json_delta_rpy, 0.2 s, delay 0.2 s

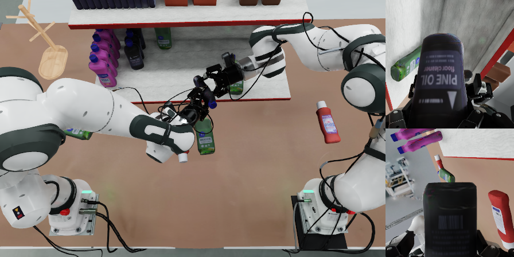R 415 -23 199, -34 91 -23, -30 -34 -89, 89. L 390 -48 207, 82 -56 -12, 33 29 90, 72. Camera -94 15 1044, 36 0 -93, 0 -100 0

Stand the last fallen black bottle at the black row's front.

{"right": {"position": {"x": 6.8, "y": -23.0, "z": 5.7}, "rotation": {"roll": -1.3, "pitch": -1.9, "yaw": 0.4}}, "left": {"position": {"x": 13.3, "y": 23.5, "z": -8.0}, "rotation": {"roll": -1.8, "pitch": 4.1, "yaw": 3.1}, "grip": 0.36}}
